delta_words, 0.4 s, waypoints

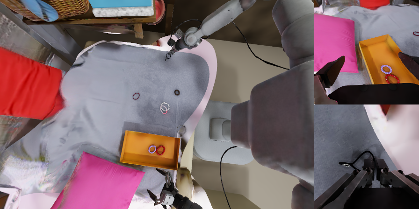R 96 897 613, -34 91 23, 57 0 82, 6. L -29 678 -232, -73 59 35, 41 -3 91, 100. Camera 915, 0 98 21, 100 0 0

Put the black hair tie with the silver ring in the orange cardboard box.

R left 5 up 74 near 43 tipaway 0 close 6
